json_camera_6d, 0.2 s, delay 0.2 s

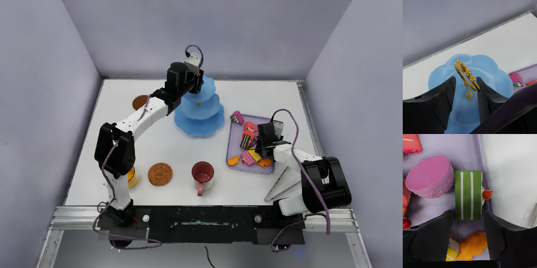R 305 73 1025, 31 -9 95, 92 27 -28, 48. L -12 -230 934, 48 -58 66, 87 43 -25, 33. Camera 933, 2 -52 -86
{"right": {"position": [0.305, 0.073, 1.025], "rotation": [0.230, -0.958, -0.172, 0.922, 0.271, -0.277], "gripper": 0.048}, "left": {"position": [-0.012, -0.230, 0.934], "rotation": [0.143, -0.692, -0.707, 0.866, 0.434, -0.250], "gripper": 0.033}}

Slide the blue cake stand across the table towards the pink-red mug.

{"right": {"position": [0.305, 0.073, 1.025], "rotation": [0.229, -0.958, -0.172, 0.922, 0.270, -0.277], "gripper": 0.048}, "left": {"position": [-0.012, -0.229, 0.935], "rotation": [0.144, -0.692, -0.707, 0.865, 0.435, -0.250], "gripper": 0.000}}
